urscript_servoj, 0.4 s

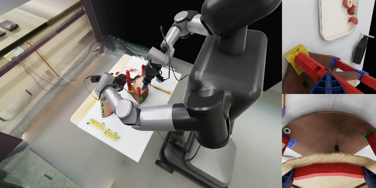R joints -67 -44 79 -113 135 -73 -17, 355 -58 127, 27 9 -96, -31 95 0, 91. L joints -62 28 -50 -45 102 62 78, 470 -10 136, 2 -68 -73, 5 -73 68, 0. Camera 104 436 910, 24 -45 -86, -88 -47 0
servoj([-1.1778, -0.7664, 1.3803, -1.9791, 2.3481, -1.2714, -0.3001]) # right
rq_move(28) # right
servoj([-1.0778, 0.4807, -0.8659, -0.7934, 1.7776, 1.0769, 1.3543]) # left
rq_move(255) # left

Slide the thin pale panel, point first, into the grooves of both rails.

servoj([-1.2092, -0.7649, 1.4048, -1.9576, 2.3358, -1.2436, -0.2974]) # right
rq_move(131) # right
servoj([-1.0784, 0.4797, -0.8664, -0.7951, 1.7776, 1.0806, 1.3544]) # left
